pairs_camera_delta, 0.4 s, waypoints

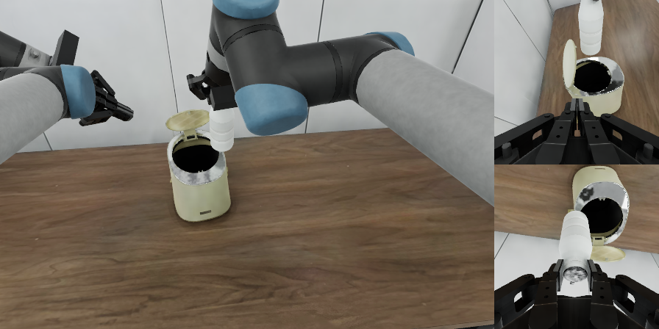R -46 -126 704, -16 26 95, -96 20 -22, 28. L -246 -103 752, 70 33 63, 10 83 -54, 1. Camera 707, 1 -73 -69

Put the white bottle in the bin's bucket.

R: position x=-52 y=+13 z=-12 rotation rx=+1.0 ry=-0.4 rz=+0.5 grip=-27 | L: position x=+0 y=+0 z=+0 rotation rx=+0.1 ry=+0.0 rz=+0.0 grip=-1
